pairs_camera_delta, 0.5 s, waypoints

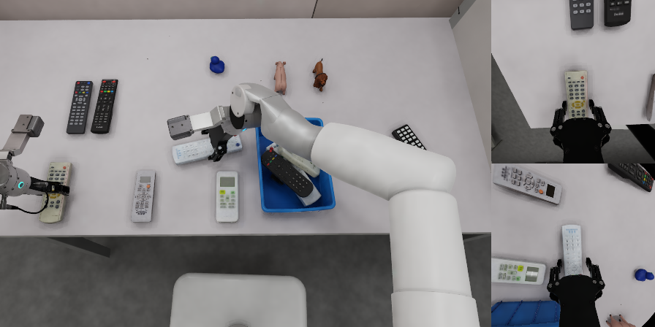R -94 -49 885, -43 28 86, -26 -95 18, 62. L -463 67 830, -4 22 98, 100 0 4, 56. Camera 849, 3 -36 -93

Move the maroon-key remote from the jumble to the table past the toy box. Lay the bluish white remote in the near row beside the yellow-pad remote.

R: position x=+79 y=-17 z=-79 rotation rx=+5.8 ry=+0.5 rz=-7.9 grip=+8 | L: position x=+96 y=-50 z=-33 rotation rx=-1.3 ry=+7.1 rz=+18.4 grip=+11
